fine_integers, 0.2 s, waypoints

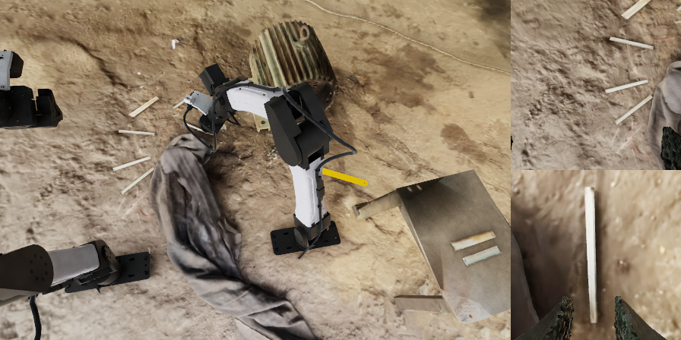R 403 -27 42, 23 35 -91, 82 -57 -1, 29. L 272 307 320, 46 0 -89, -1 -100 -1, 94. Camera -103 -22 778, 40 -16 -90, -18 -98 10
40326,-2652,4246,-25594,-13262,-5490,2933,27225,30722,32017,-30445,191,-7448,9400

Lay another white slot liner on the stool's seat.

40507,-1969,2946,-25380,-13742,-5478,2904,27220,30716,32033,-30444,199,-7455,9400
